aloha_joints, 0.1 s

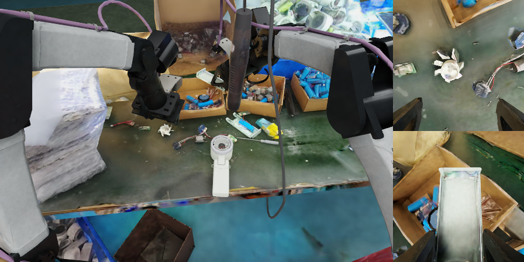R joints 24 147 130 -36 -29 -19, 539 15 100, 29 65 -70, 82 -54 -17, 42. L joints -23 110 79 -43 -2 -7, 384 156 86, 25 -7 -97, -27 -96 0, 65. Camera -81 4 569, 66 10 -75, 9 -99 -4
[-0.398, 1.926, 1.370, -0.759, -0.033, -0.123, 0.73, 0.412, 2.571, 2.261, -0.626, -0.499, -0.338, 0.47]

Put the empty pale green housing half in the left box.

[-0.398, 1.926, 1.370, -0.759, -0.033, -0.123, 0.74, 0.422, 2.622, 2.373, -0.685, -0.593, -0.421, 0.00]
